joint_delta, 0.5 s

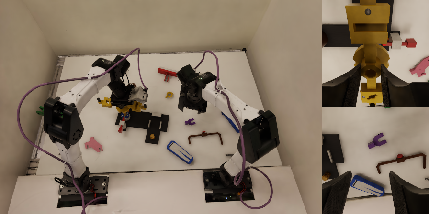R joints 29 91 77 -61 12 40, 281 -166 146, 32 -6 -94, -21 -98 -1, 63. L joints -26 109 98 -75 15 76, 326 138 139, -6 -26 -96, -98 21 1, 30. Camera -169 -24 945, 51 -1 -86, -4 -100 -1

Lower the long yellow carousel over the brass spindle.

R500500500500500500501 L499499481516498499485
